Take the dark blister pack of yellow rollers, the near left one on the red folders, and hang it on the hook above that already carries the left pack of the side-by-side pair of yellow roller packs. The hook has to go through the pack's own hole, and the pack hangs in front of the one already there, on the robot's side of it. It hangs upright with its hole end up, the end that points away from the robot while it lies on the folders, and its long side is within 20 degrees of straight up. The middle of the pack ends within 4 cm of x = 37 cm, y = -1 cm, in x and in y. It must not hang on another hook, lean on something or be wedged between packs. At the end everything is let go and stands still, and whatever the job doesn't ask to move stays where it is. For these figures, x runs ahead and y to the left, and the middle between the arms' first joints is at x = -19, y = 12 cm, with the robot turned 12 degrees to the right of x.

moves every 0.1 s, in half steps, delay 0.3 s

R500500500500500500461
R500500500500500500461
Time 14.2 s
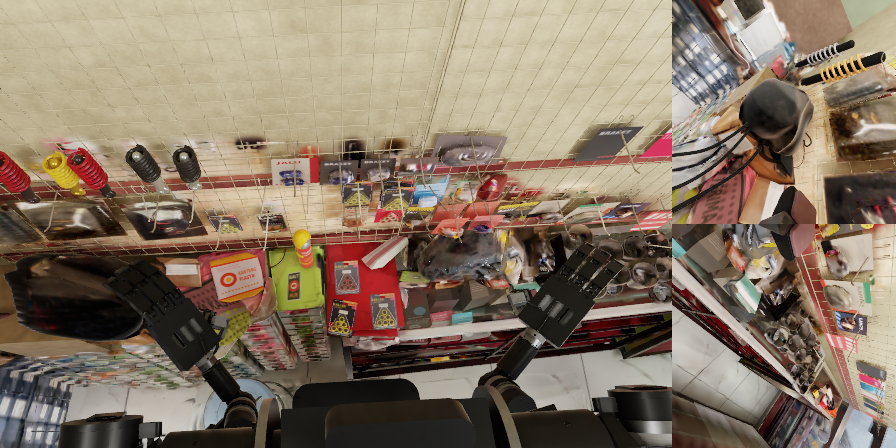C566 R632788330497535594600498503117e639796226 L390787320495535594594533493122e383795215

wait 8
R497498503e500500500
R490494508502494496500e499500497
R480488515502488495500e501498494
R469486519503486493500e498500495
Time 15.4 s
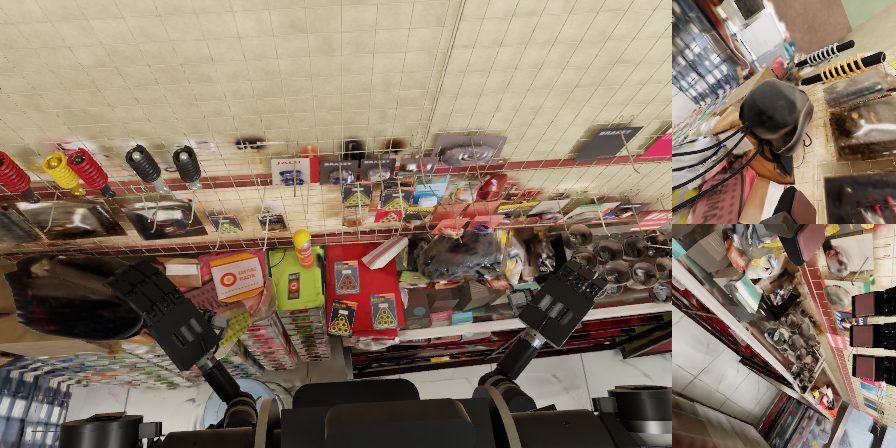C566 R632788330497535594600498503078e639796225 L390787320495535594594533493122e383795215

R458482525504482491500e495500496
R445478530505476489500e494500493
R434478529506472487500e495498491
R423480529505470485500e494498489
R411482528506466483500e492498488
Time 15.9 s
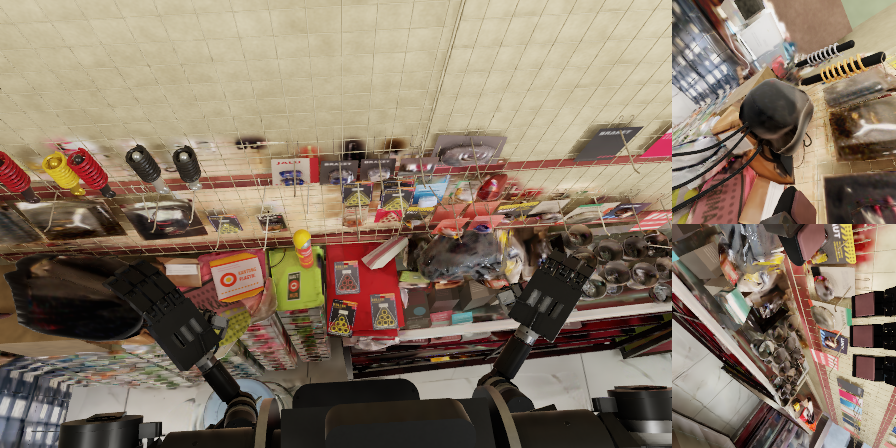C566 R621783337484532594597490520078e638796224 L390787320495535594594533493122e383795215

R401486521504464482500e493498486
R390492514502460481500e493498486
R383500506501458483500e493498486
R378508498500458480500e491498485
R372516486498456479500e491498485
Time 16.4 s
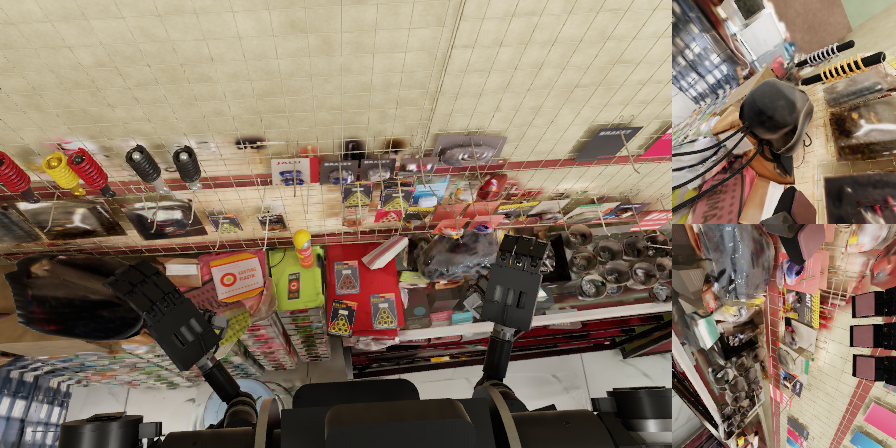C566 R595778344457533584581473552078e636795221 L390787320495535594594533493122e383795215

R374526474496454480500e494496484
R374534463496454480500e494496484
R379542452494456480500e491496485
R386550442492454479500e491496485
R396556433491456481500e492496483
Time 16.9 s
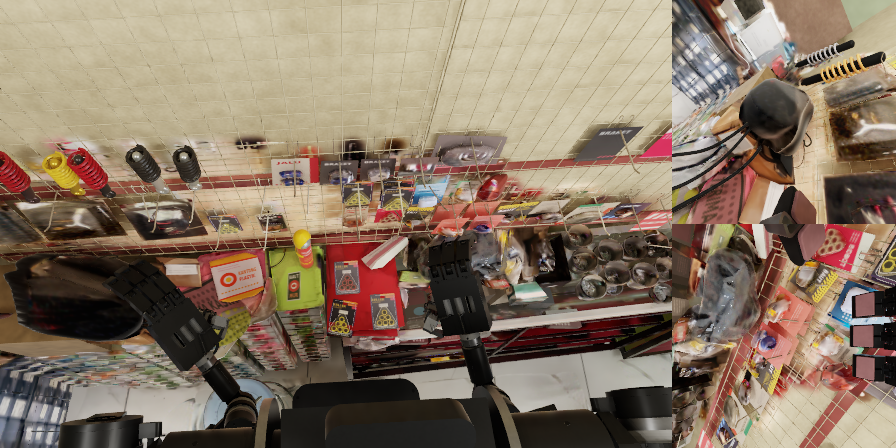C566 R559784339432545559544461581078e634795217 L390787320495535594594533493122e383795215

R406560427491458481500e491496485
R415562420489460480500e492496488
R429564420489462480500e490496484
R442562419490466482500e492496488
R454556422490470484500e496496489
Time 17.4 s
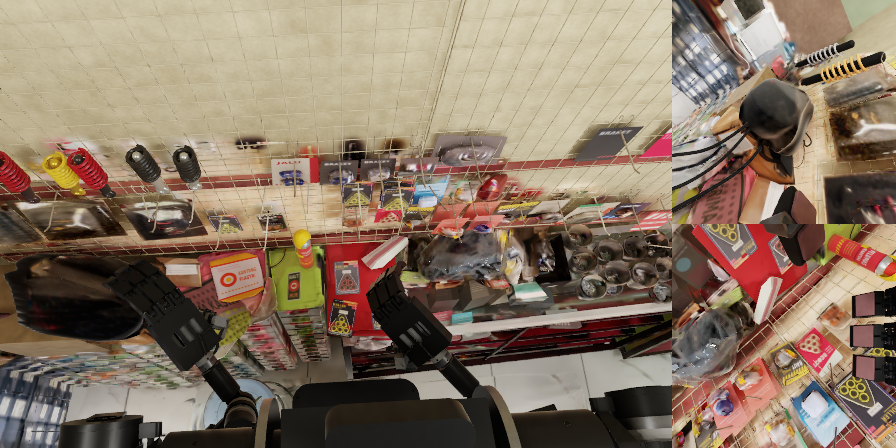C566 R530800319426563522498465594078e632794213 L390787320495535594594533493122e383795215

R463552426490470484500e493498490
R473546433491474487500e495498491
R482538443492480490500e497498492
R486530454493484490500e496498494
R491522467494490493500e497498497
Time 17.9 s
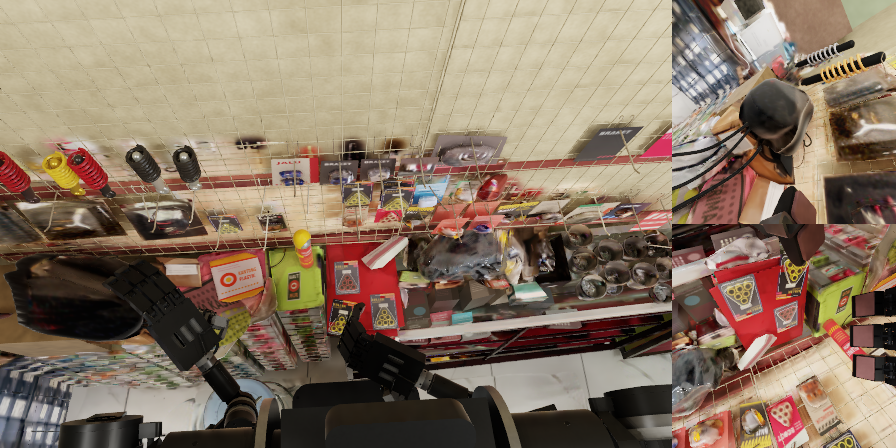C566 R518815298434575494465477591078e631793210 L390787320495535594594533493122e383795215

R497512481497494497500e499498497
R499504493e501500498
hold
hold
R496502498
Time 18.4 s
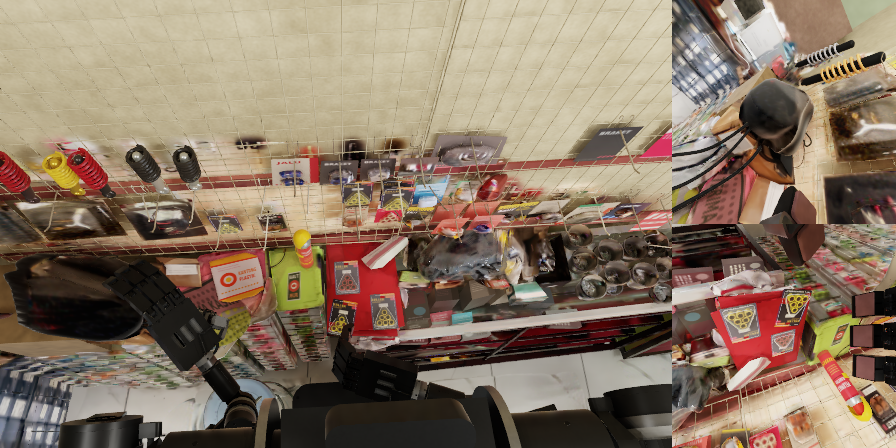C566 R516820290439578485456483588078e630792209 L390787320495535594594533493122e383795215

R496502498
hold
hold
hold
R496508509
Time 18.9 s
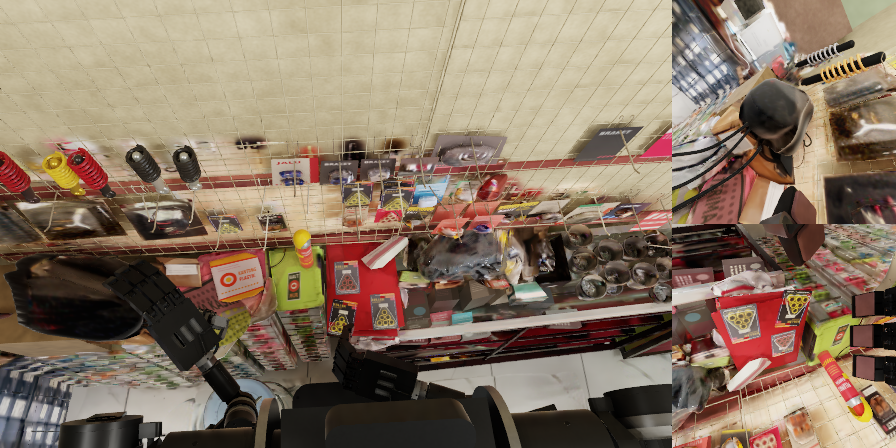C566 R516821290439578485456483588078e630792209 L390787320495535594594533493122e383795215

R493516516500496500500
R500500500500500500500
R500500500
R498506505
hold
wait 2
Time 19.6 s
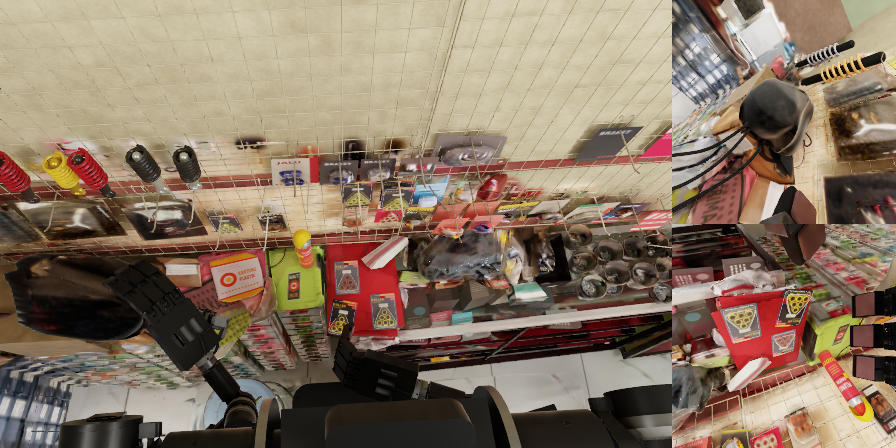C566 R516821291439578485456483588078e631793210 L390787320495535594594533493122e383795215

R502500505
R506500511
R509500519
R511500525
R507500514
R505504513
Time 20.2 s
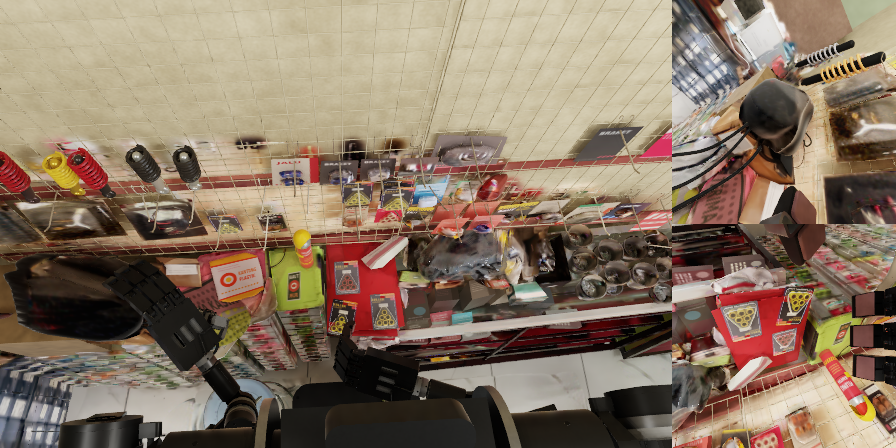C566 R517821293439578484456483588078e631793212 L390787320495535594594533493122e383795215

R508506521
R505510524501496498500
R499514522
R496516523500496500500
R496516523
